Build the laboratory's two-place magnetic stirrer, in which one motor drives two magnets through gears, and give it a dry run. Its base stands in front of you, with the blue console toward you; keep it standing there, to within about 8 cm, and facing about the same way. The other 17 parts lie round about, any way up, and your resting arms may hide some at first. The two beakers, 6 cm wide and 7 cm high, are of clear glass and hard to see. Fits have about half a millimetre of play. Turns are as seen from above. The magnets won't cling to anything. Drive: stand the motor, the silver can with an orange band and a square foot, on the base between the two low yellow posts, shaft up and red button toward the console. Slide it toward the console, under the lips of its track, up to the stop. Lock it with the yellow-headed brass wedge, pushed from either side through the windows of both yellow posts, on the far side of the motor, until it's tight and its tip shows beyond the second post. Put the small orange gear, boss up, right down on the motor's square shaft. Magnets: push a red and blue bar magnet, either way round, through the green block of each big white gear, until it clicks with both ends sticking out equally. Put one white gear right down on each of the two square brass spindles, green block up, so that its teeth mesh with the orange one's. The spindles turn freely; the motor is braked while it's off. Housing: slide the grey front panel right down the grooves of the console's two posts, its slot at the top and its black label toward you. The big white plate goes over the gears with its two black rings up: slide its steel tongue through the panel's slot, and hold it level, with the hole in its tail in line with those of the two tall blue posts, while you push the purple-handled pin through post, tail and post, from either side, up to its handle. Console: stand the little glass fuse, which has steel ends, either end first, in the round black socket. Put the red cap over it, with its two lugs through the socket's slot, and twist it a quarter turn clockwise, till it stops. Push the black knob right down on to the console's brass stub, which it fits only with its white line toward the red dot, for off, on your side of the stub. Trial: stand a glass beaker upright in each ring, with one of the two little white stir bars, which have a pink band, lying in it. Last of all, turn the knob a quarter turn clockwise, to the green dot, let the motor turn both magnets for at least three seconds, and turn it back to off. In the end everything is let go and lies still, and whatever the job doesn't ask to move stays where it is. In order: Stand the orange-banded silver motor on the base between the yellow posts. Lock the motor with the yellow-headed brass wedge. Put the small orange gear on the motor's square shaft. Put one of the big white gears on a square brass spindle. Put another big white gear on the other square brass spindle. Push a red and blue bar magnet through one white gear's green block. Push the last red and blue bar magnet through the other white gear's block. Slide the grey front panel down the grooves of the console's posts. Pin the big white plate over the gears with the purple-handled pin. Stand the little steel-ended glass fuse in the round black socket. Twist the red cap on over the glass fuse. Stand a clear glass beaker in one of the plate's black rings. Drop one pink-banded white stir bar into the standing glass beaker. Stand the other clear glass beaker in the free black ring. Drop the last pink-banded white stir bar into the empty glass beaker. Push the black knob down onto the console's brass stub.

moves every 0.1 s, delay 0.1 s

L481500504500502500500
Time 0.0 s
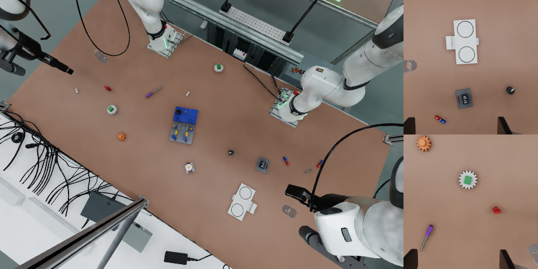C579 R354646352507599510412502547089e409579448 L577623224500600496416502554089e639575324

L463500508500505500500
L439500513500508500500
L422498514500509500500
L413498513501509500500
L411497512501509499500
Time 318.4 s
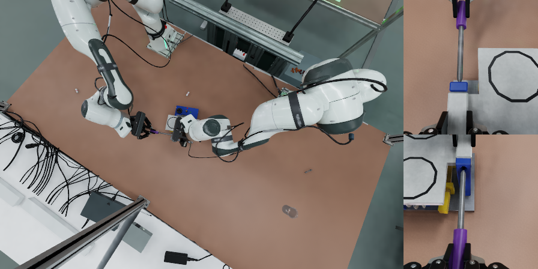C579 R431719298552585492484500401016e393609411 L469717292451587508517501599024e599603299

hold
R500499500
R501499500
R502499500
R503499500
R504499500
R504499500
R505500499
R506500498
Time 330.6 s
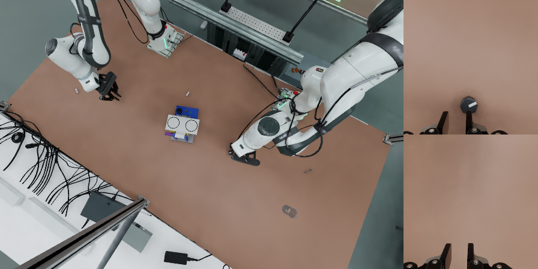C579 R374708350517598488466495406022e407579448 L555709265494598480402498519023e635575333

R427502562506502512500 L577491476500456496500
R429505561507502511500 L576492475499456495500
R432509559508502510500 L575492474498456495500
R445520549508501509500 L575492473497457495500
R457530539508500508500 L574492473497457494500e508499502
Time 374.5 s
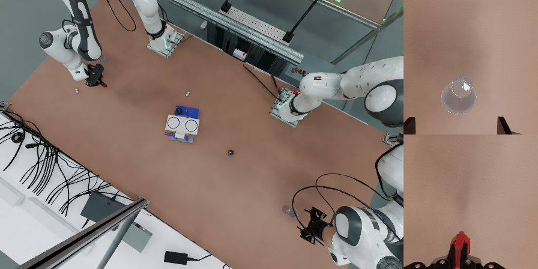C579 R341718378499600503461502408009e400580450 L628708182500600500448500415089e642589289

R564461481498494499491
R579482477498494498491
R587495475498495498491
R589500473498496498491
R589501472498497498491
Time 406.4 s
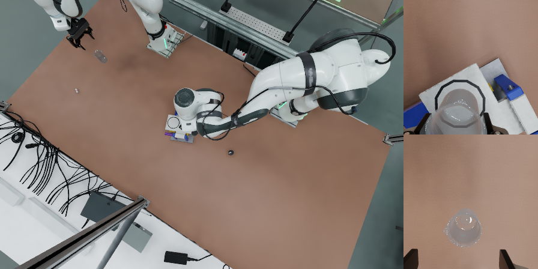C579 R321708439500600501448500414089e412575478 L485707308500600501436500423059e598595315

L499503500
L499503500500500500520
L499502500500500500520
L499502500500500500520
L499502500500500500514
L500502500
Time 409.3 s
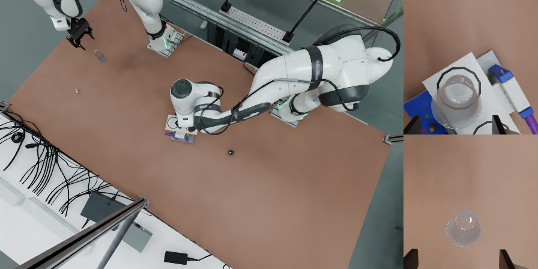C579 R320708439500600501448500414089e412575478 L482698312498600497432496427079e599593318

L516488585480535498500
L518493587479537497500
L518495584478537497500
L517495579478536496500
L515495577477536496500
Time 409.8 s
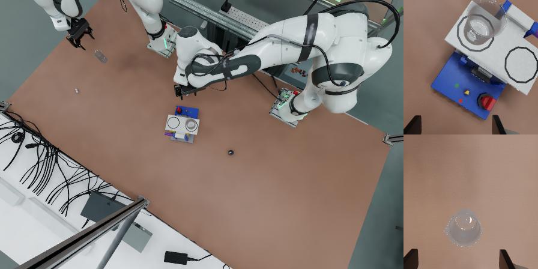C579 R320708439500600501448500414089e412575478 L483696347491596473407482467079e598591332

L512506569477535495460
L509518564477535494460
L505543551477535492460
L502563541476534492464
L499576531476532491479
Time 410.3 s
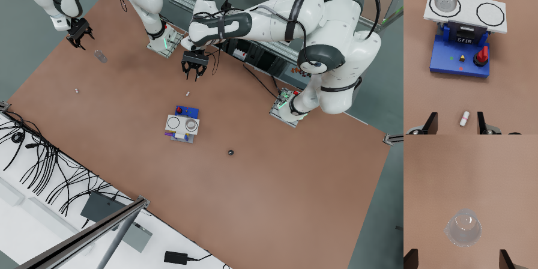C579 R320708439500600501448500414089e412575478 L486700374476584451403481517043e594595345

L498581525476530491488
L496567515480524492500
L494551507484518493500
L493526500490510495500
L493506496494506496500
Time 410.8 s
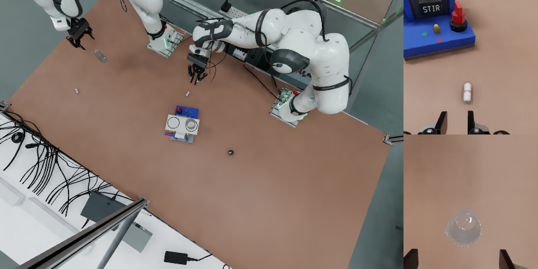C579 R320708439500600501448500414089e412575478 L487728383463572442413496549026e583609355

L494494494496503497500
L497490495497502498500
L499492495497502498500
L502494495497502497500
L503495496498502498500
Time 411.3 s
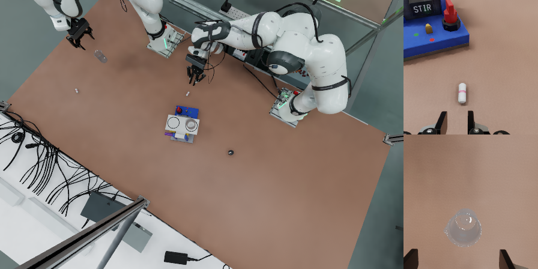C579 R320708439500600501448500414089e412575478 L485730383462571441415498552026e582612356

L503496498
L503496498e504495504
L503496498
L503497499
L504499501
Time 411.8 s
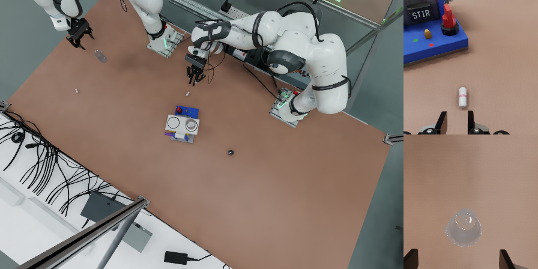C579 R320708439500600501448500414089e412575478 L484728382462570440415500553026e582611356

L505501501
L505502500
L504502500
L502502500
hold
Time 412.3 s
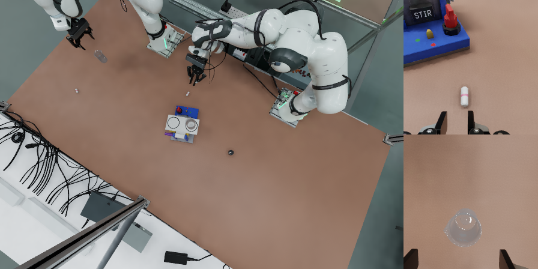C579 R320708439500600501448500414089e412575478 L485728382462571440415500553026e583610356

hold
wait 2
L492507493500499500500
L485515486500498500500
L485515487
L482520487
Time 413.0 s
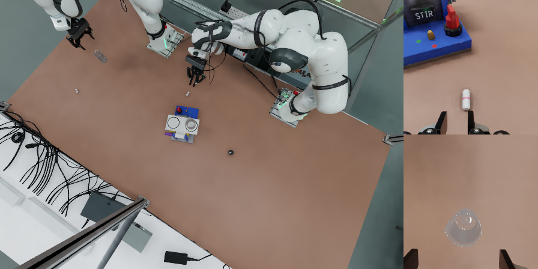C579 R320708439500600501448500414089e412575478 L484729380463571440415500552026e583611356

L481523490
L482523493
L482524493
L483522493
L484519495
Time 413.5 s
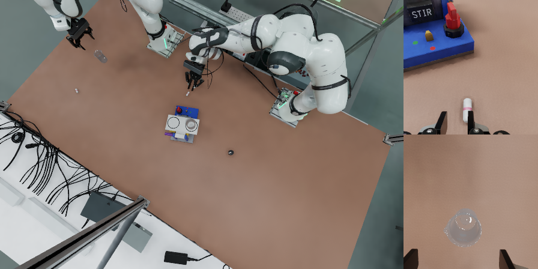C579 R320708439500600501448500414089e412575478 L482733375464571439414500551026e581613356

L484517495
L484516496
L485514497
L485514497
L485514497
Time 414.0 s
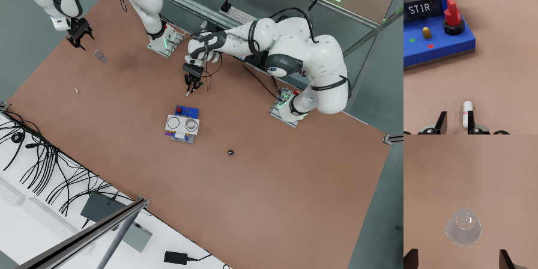C579 R320708439500600501448500414089e412575478 L481736373465572439414501550026e580615355

L485513497
L484513498
L485512498
L485512499
L485511499
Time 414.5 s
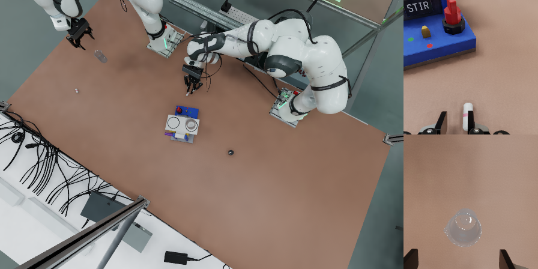C579 R320708439500600501448500414089e412575478 L480738372466572439413501550026e579616355

L485511499
L486511499
L486511499
L486511499
L487511499
L489511500
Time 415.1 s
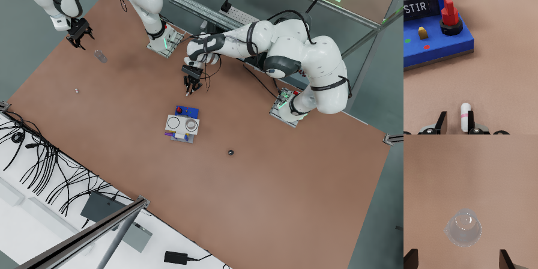C579 R320708439500600501448500414089e412575478 L479738371464571439414501551026e579617355

L494509501
L497505502
L499500503
L502499502
L503499501
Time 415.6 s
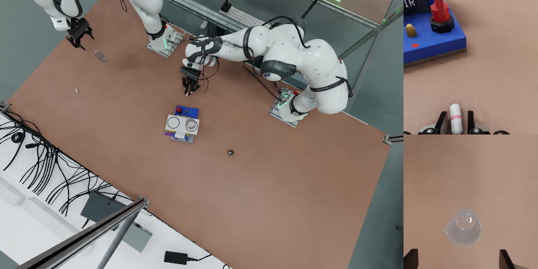C579 R320708439500600501448500414089e412575478 L476741371463571440415500552026e577620354

L503499500
L503499500
L503499499
L502499499
L502499499499499500494
L502499499499499500494
L502499499499499500494
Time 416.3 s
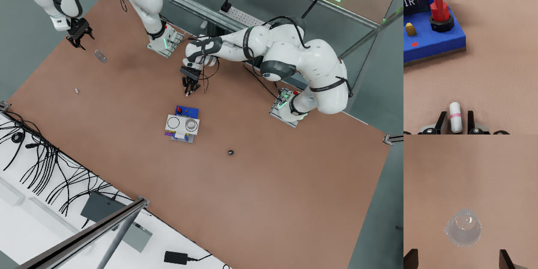C579 R320708439500600501448500414089e412575478 L476741372463571440415500552023e577620354

hold
hold
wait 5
L500499500500500500494
L500499500500500500494
L500499500500500500494
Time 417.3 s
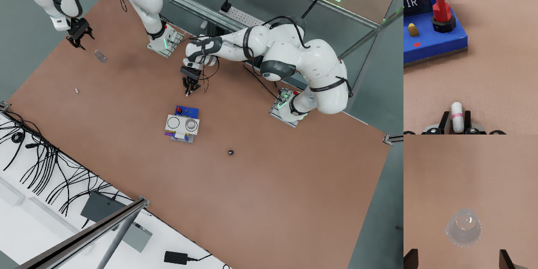C579 R320708439500600501448500414089e412575478 L476741371464571439414500551017e577620354

hold
hold
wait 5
L500500499500500500486
L500500499500500500486
L500500499500500500486
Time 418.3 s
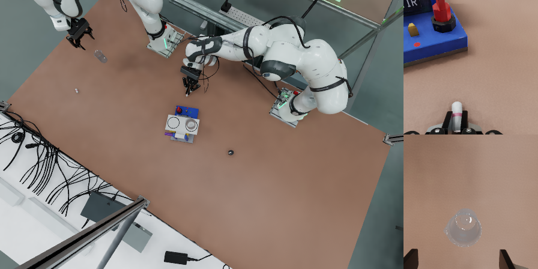C579 R320708439500600501448500414089e412575478 L476741371464571439414500551012e577620354

L500499500500500500489
L500499500500500500489
L500499500500500500489
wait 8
L500488500
L500476500
L501458497503498499490
L503445494504497498490
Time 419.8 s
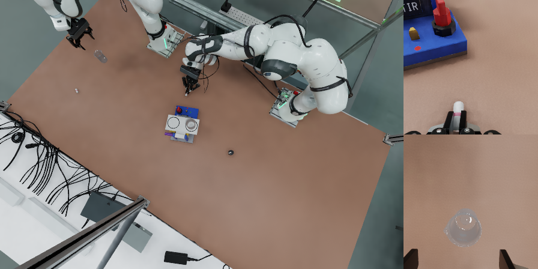C579 R320708439500600501448500414089e412575478 L476738372464571439414499550011e578618354

L507432484509493497490
L511425475514489496490
L513421467518485495490
L514419462521483495490
L514421461521482495490
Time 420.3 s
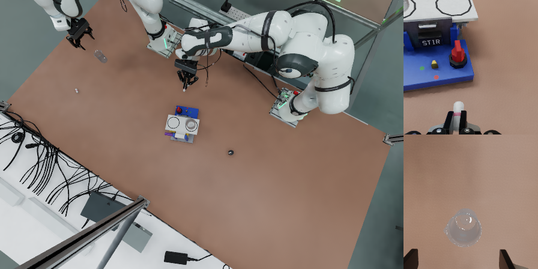C579 R320708439500600501448500414089e412575478 L475711366474581447406492534011e586604347

L515424462521482496490
L516440455521481496490
L515454448521481496490
L515475434521481495490
L515490424521481495490
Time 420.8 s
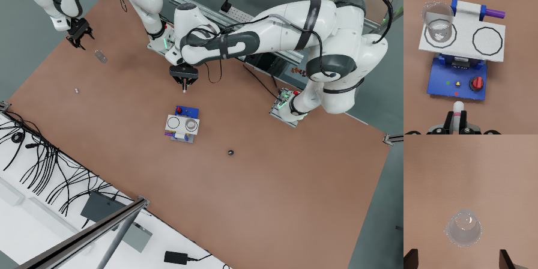C579 R320708439500600501448501414089e412575478 L479684349489594468401489503011e597592335

L516501418521480495490
L516505418521480495490
L514508426519482496490
L512509434517484497490
L508517457512490497490
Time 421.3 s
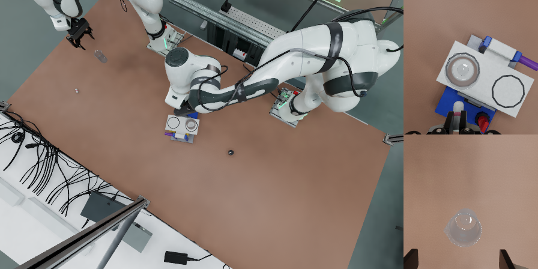C579 R320708439500600501448501414089e412575478 L484683318499600493404497470011e602590323

L504525476509495498490
L500531494505500498490
L497533502504502499490
L496526503503503500490
L496517501502502500490
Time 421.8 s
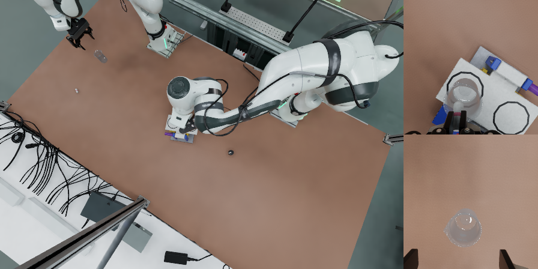C579 R320708439500600501448501414089e412575478 L486690309502600501408502462011e601591317

L497509500
L497505499
L497504499
L497504499
L497504499
L497504499
L497504499
L498502499
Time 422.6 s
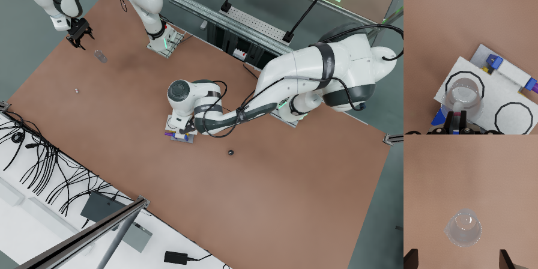C579 R320708439500600501448501414089e412575478 L486693309502600502407503463011e600592316

L498500498
L498499499
L499498499
hold
hold
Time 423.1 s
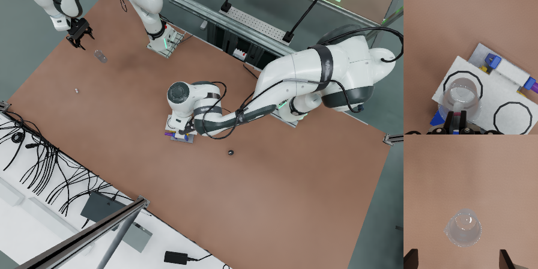C579 R320708439500600501448501414089e412575478 L485693309501600503407503463011e600593316

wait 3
L501505499
L502509499
L502513498
L502516498
L501517497
L501518496
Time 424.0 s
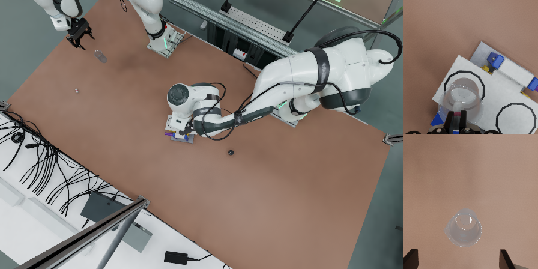C579 R320708439500600501448501414089e412575478 L485696309503600504407504464011e599594315

L502516496
L502513496
L503511496
L503509496
L503509496
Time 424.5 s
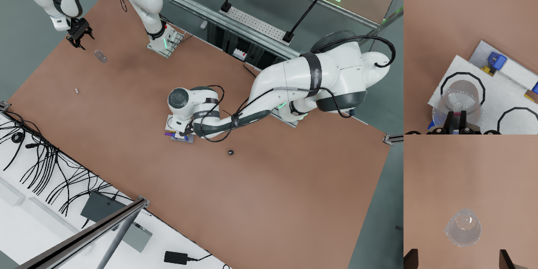C579 R320708439500600501448501414089e412575478 L485701309503600505407504464011e598596314

L503510496
L503511496
L502511495
L502511495
L502511495
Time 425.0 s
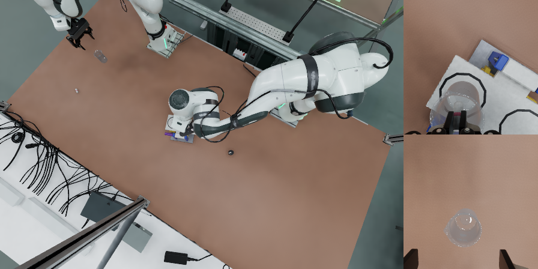C579 R320708439500600501448501414089e412575478 L485704310503600505407504464011e597596313

L503511495
L503511495497500501490
L503508495497500501490
L503506495497499501490
L503504494497499501490
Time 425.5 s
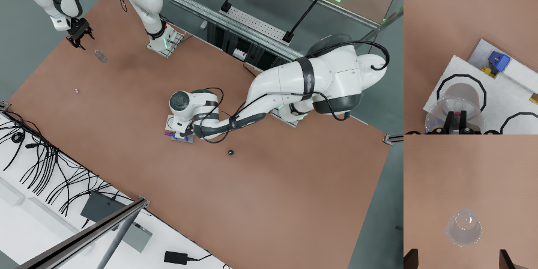C579 R320708439500600501448501414089e412575478 L485706310502600505407504465011e596597313

L503503494497499501490
L503503494497499500490
L504503495497499500490
L503502496
L503501498
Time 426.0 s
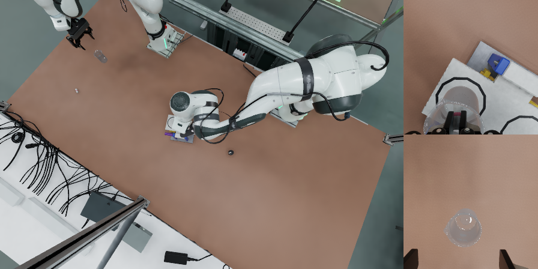C579 R320708439500600501448501414089e412575478 L485707309502600504406504465011e596597313

L502499500
L502497501
L502496501
L502496500
L502496499
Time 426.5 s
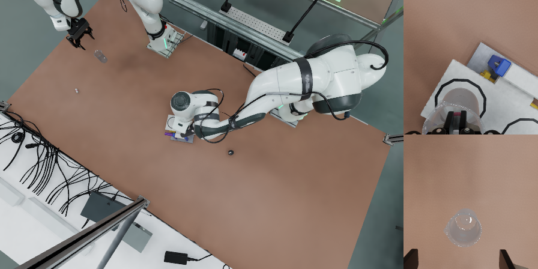C579 R320708439500600501448501414089e412575478 L485708309502600503407503464011e596597313

L502497499
L502499499
L502500500
hold
hold
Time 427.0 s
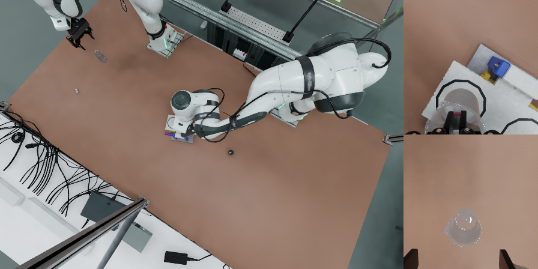C579 R320708439500600501448500414089e412575478 L486707308502600502407503464011e597597314

L500501500500500500514
L500500500500500500505
L500500500500500500505
hold
hold
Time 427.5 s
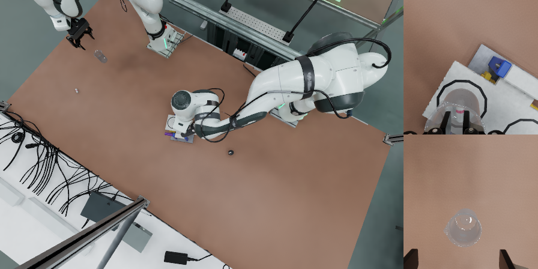C579 R320708439500600501448500414089e412575478 L486707308502600502407503464017e597597314

hold
hold
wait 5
L500500500500500500486
L500500500500500500486
L500500500500500500486
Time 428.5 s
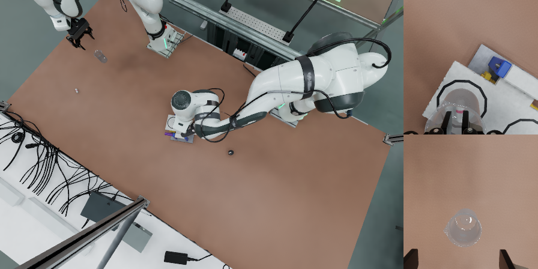C579 R320708439500600501448500414089e412575478 L486707308502600502407503464009e597596314

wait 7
L500498500
L500496500
L500494500
L500493501
L501492501
L501492501
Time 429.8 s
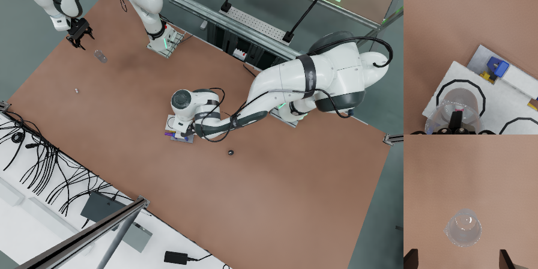C579 R320708439500600501448500414089e412575478 L486706308501600502407502464002e597596314

L501491502
L501489502
L501488502
L500487503
L499486503
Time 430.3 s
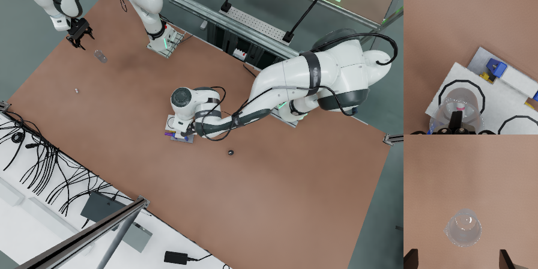C579 R320708439500600501448500414089e412575478 L486703307502600501407502464002e598595315

L499486504
L498486504503500500498
L498486505503500500498
L498490506504500500498
L499493506504500499498
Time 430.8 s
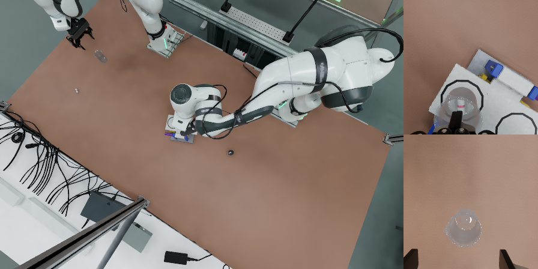C579 R320708439500600501448500414089e412575478 L486698307501600499407501464002e600593316

L499496506504500499498
L498498506504500499498
L497498506504500500498
L497498506504500500498
L497499506504500500498
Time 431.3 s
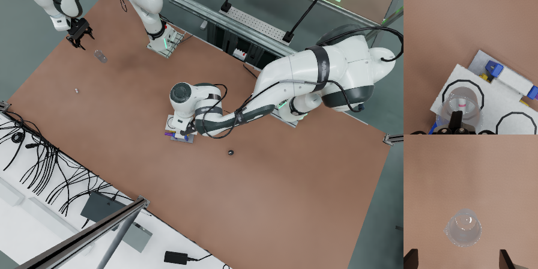C579 R320708439500600501448500414089e412575478 L486697307502600499407501464002e600593316

L498500505504500500498
L498501503503500500498
L498502502
L497503501
L497503501
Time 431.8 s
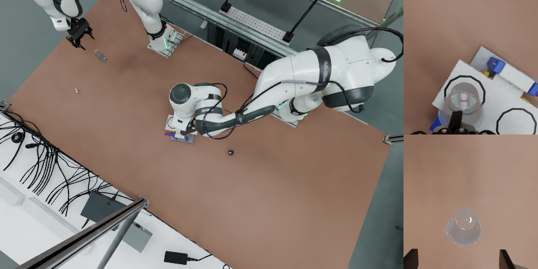C579 R320708439500600501448500414089e412575478 L486696308502600502407502463002e600593316

L497503501
L498502500
hold
hold
hold
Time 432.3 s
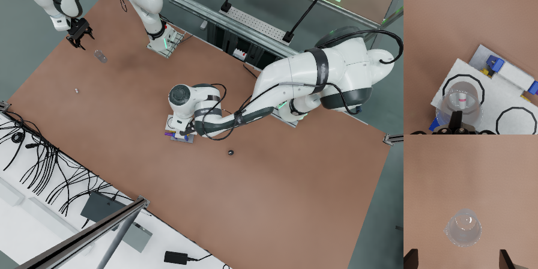C579 R320708439500600501448500414089e412575478 L486697308502600503407503464002e600594315

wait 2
R500505500500506500500 L507492497500502500498
R500511500500512500500 L513484493500504500498
R499517500500518500500 L532482480500511501498
R498521500500522500500 L551482468499516501498
R497525500501525501500 L572486457498520501498
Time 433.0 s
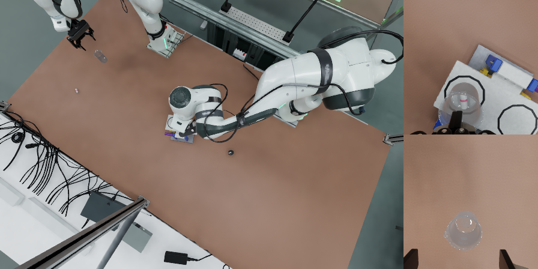C579 R321710439502600500440501420089e411575476 L488695306502600505404503471002e602592315

R498528501501527501500 L586491452496523501498
R498528501501525501500 L592495451495524502498
R499528501501523502500 L593497453495524502498
R500527501501519502500 L592499455495524502498
R500526501500517502500 L590500455495524503498
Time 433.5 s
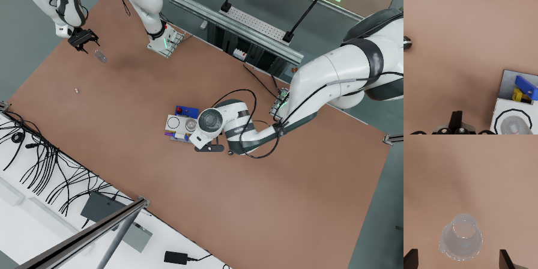C579 R320719439502600500420502441089e405576468 L513693288502600506400502503002e618582317

R501525501500512502500 L582514459495524503540
R501524501500508502500 L574527462494524503540
R502522501500506502500 L561548471495524502540
R502520500500504502500 L550564478496525502540
R502519500 L540567483496523501537
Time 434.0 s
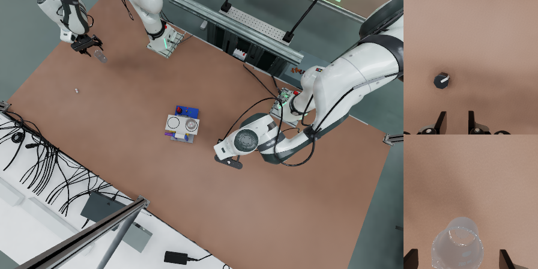C579 R320727439502600501413502451089e400578461 L539702273501600504407499536034e628578323

R502517501 L533567484496521501524
R501512501 L521547486496514500512
R501507502 L513527489496509500500
R500503502 L507510491496505500500
L506501491495503500500
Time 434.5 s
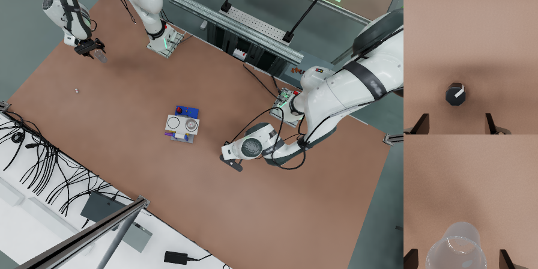C579 R320732439502600501412503452089e397580456 L547721270500600504416498554064e625580316

L506498491495502499500
L506498491495502499500
L506498494496501499500
R503500501 L505498496
R503500501 L504498499
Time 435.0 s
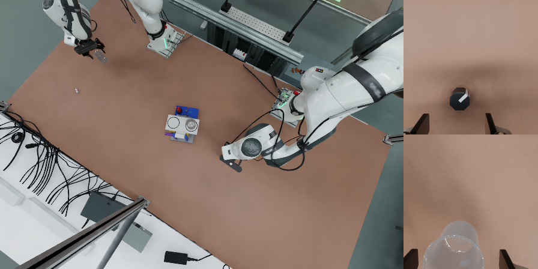C579 R320732439501600501412501452089e397580456 L547721268500600501418499557064e625580315

R502499501 L504498502
R501498500 L503498503
R501498499 L502498503
R501498499 L501498502
R501498499
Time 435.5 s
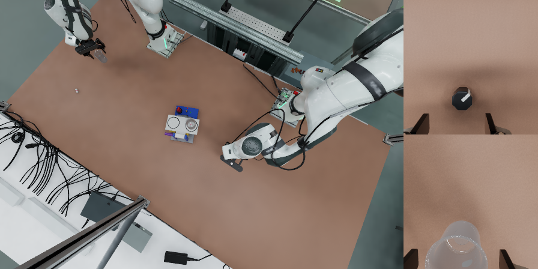C579 R320733439500600501412501452089e397580456 L548721268501600500417500556064e625580316

R501498499
R501498499
R501498499
R501498499
R501498499
R501498499
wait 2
